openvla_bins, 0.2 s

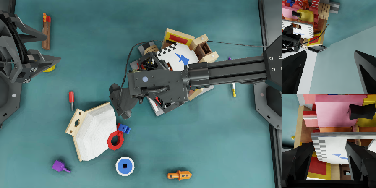R 86 -34 684, 44 -5 90, -44 -88 16, 43. L -205 -97 531, 56 -6 83, -54 -78 31, 62. Camera 784, 3 -21 -98

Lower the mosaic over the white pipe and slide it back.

128 128 129 128 128 128 0 128 128 128 128 128 128 217
